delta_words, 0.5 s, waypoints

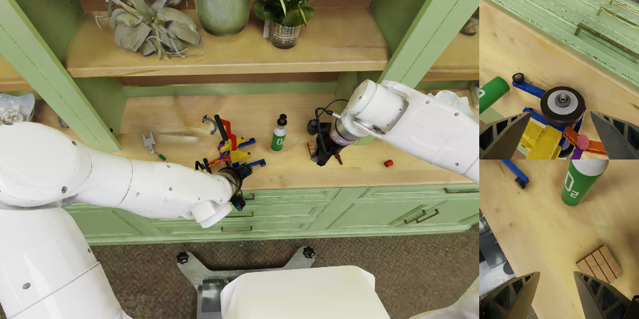R 243 706 426, -17 96 20, 44 -10 89, 39. L -13 748 378, 22 77 60, -82 47 -31, 64. Camera 809, 0 87 50, 100 0 0

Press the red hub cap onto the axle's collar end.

R right 133 down 19 tipnear 2 ccw 24 tipright 26 open 1 L right 0 tipaway 0 close 1
